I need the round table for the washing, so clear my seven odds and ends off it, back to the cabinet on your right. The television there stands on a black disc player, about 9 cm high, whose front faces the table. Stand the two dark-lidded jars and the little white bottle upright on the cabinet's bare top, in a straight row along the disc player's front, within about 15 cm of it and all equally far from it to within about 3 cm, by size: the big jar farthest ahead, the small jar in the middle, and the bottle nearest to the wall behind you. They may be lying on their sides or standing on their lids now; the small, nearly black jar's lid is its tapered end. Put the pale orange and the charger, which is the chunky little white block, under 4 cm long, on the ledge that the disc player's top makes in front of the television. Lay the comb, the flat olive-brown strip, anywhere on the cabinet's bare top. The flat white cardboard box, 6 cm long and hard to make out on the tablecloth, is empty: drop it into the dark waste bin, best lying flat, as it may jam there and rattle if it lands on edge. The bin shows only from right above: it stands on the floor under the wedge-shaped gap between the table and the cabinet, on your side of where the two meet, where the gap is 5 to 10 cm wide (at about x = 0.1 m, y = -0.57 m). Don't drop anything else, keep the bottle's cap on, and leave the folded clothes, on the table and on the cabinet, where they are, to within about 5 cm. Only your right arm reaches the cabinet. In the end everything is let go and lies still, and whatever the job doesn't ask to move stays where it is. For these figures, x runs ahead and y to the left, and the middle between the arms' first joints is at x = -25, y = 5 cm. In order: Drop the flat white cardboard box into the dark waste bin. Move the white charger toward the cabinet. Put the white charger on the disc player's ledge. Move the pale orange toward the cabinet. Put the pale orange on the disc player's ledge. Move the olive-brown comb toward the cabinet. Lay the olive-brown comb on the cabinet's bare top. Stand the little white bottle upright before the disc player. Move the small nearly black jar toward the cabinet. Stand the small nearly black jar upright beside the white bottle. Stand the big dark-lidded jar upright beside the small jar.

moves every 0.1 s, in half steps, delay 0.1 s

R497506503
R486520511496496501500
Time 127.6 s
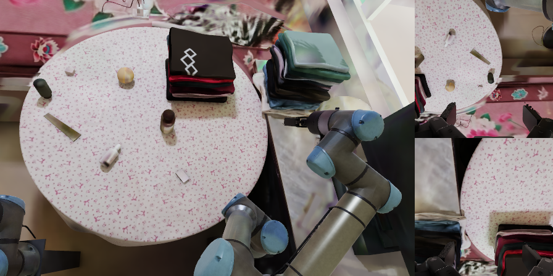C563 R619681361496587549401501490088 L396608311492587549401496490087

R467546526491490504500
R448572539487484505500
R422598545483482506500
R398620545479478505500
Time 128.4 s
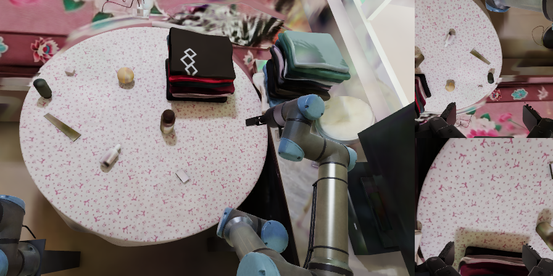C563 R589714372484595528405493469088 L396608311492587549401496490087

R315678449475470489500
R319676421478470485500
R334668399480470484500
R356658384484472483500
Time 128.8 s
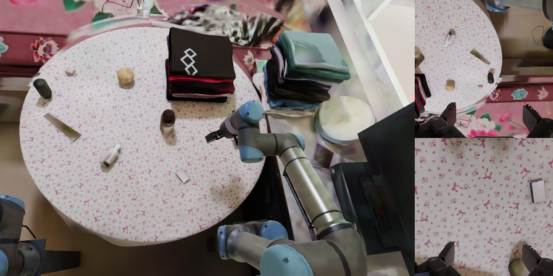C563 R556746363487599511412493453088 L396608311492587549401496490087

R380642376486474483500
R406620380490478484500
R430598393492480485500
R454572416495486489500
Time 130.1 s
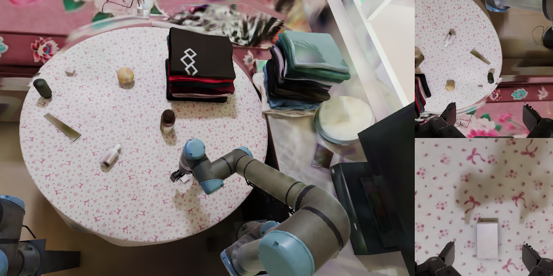C563 R530779333500600500424500435080 L396608311492587549401496490087

R500528498500498500488
R500528498
R500530500
R500526498
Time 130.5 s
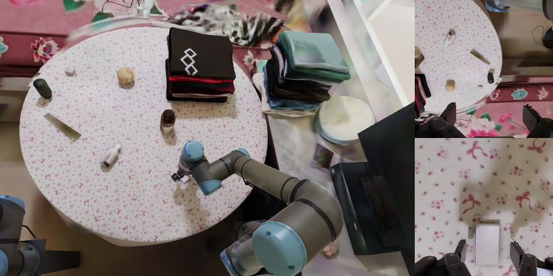C563 R530784333500600500425500434061 L396608311492587549401496490087

R500522498
R500516498
R500512500
R500506500500500500460
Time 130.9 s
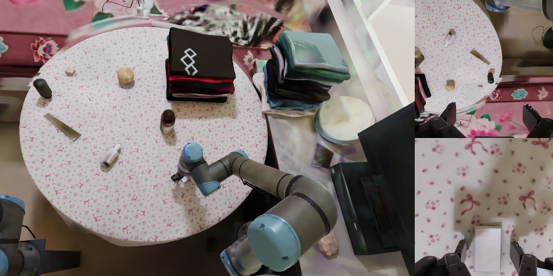C563 R530787333500600500425500434061 L396608311492587549401496490087

R500504500500500500460
R500502500500500500460
R500502498500500500460
R500498500500500500465
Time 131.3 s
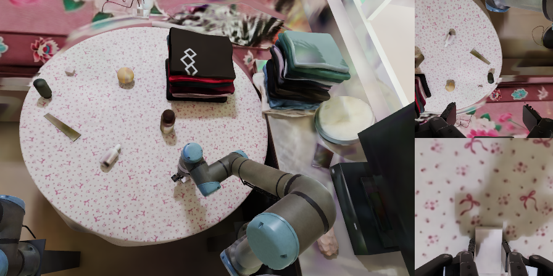C563 R530788333500600500425500434035 L396608311492587549401496490087

R500496500500500500466
R500476500500500500466
R498456500
R506426507
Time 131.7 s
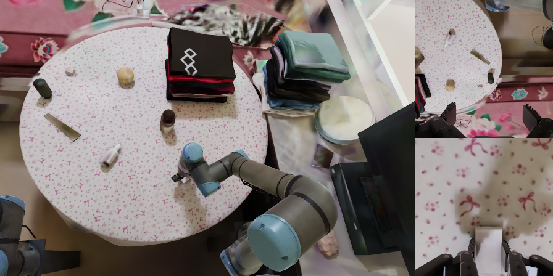C563 R530787332500600499425500434035 L396608311492587549401496490087

R517412512
R529412520
R536424522
R525458517
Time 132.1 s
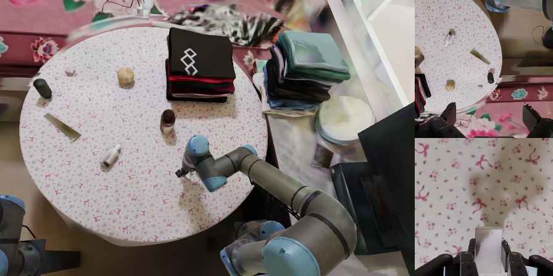C563 R534772334500600499425500434035 L396608311492587549401496490087

R510480508
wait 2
R506498507
R524500523500506502490
R554502547500516502490
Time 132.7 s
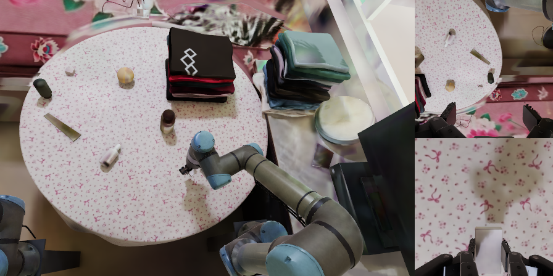C563 R537768336500600500425500434035 L396608311492587549401496490087

R585506566500526500490
R615508580500532500490
R643512585500536500490
R668512584500542500490
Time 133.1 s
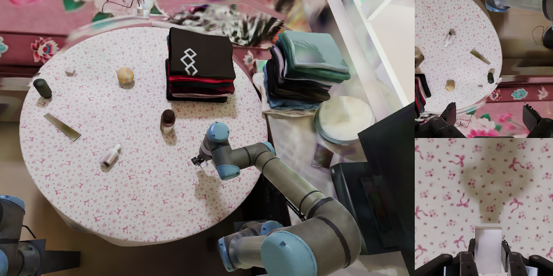C563 R550769346500600500417500444035 L396608311492587549401496490087

R686512573500546500490
R701512557500548500490
R709514539500548500490
R708514519500548500490
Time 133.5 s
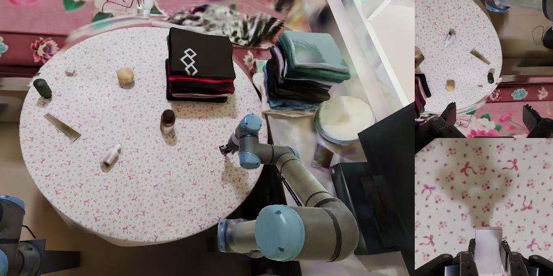C563 R587772361500600500404500473035 L396608311492587549401496490087

R701512500500548500490
R689512482500546500490
R670510470500542500490
R646510464500536500490
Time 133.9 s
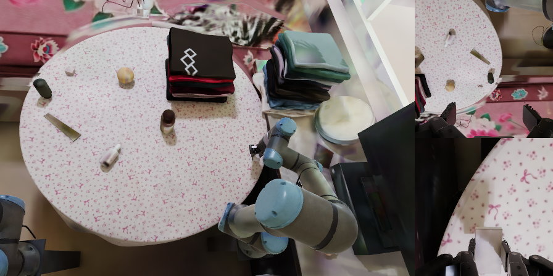C563 R622774361500600500400500502035 L396608311492587549401496490087

R618508462502530500490
R587506467500522498490
R552502477500514500490
R522500491
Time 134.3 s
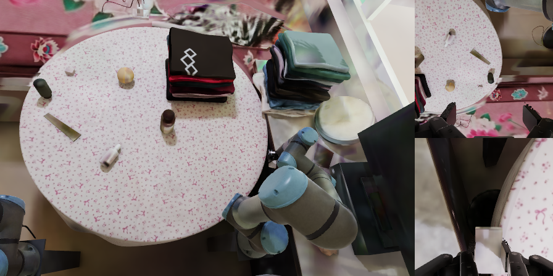C563 R642776354500600500402500520035 L396608311492587549401496490087

R506500499
hold
hold
hold
R500500500500500500527
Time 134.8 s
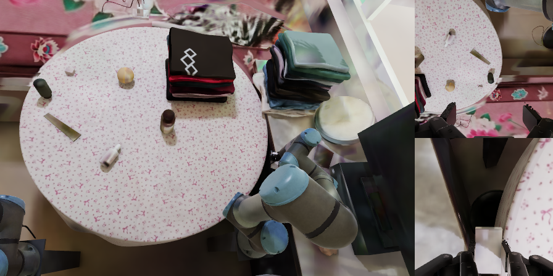C563 R644776354500600500402500521035 L396608311492587549401496490087

R500502500500500500527
R500502500500500500527
R500502500500500500520
R498476499500500500508
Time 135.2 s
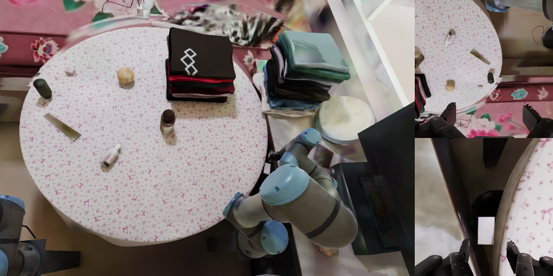C563 R644776354500600500402500521052 L396608311492587549401496490087

R498452499
R493418504501500498527
R485406508501500498527
R468396512502500500527
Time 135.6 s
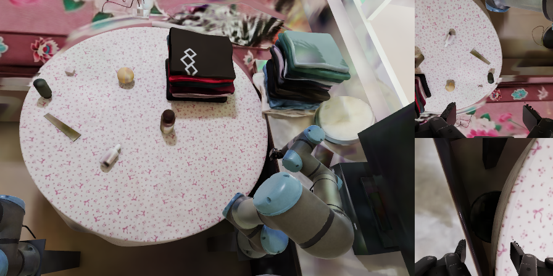C563 R643767354500600500402500521067 L396608311492587549401496490087

R458398514500500500515
R450410516
R450424516
R469456509
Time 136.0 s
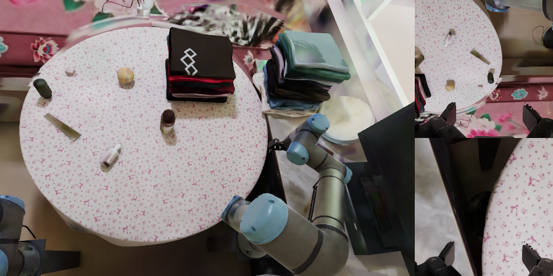C563 R636750356500600500402500521088 L396608311492587549401496490087

R489480505
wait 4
L508500500
L530502503497500503500
L564508510493500506500
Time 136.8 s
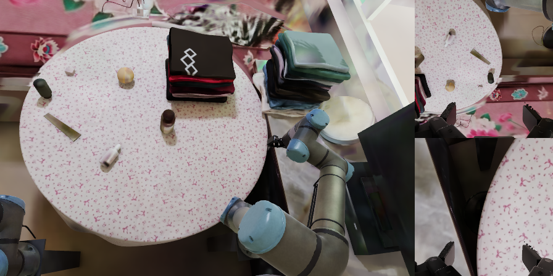C563 R633746357500600500402500521088 L396608311492587549401496490087

L599516520490500509500
L628528538486500511500
L651544563482500512500
L667566596478500513500
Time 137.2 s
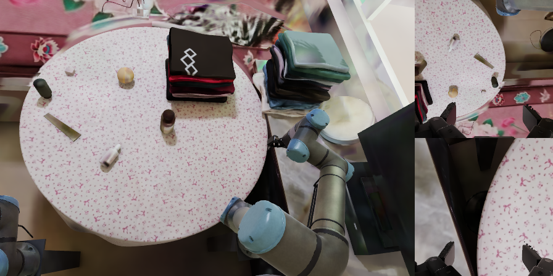C563 R633746357500600500402500521088 L415612315487589543401490490087

L669592635478500511500
L661622676476502510500
L637654716475502506500
L580610650482502504500
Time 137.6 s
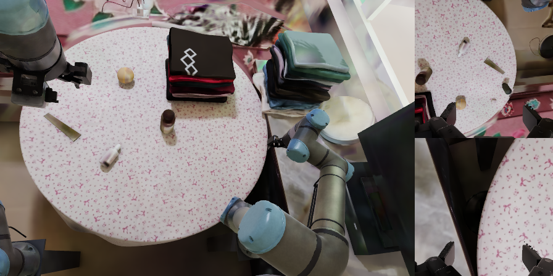C563 R633746357500600500402500521088 L444629341481594530402482493087

L554632670482502502500
L534666706479504499500
L524652690483502498500
L492668693483502498500
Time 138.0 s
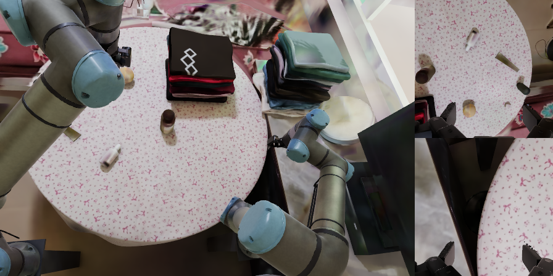C563 R633746357500600500402500521088 L455656375481596518402481497087

L456700714485504495500
L455680692485504495500
L425688678486504493500
L391716684488504491500
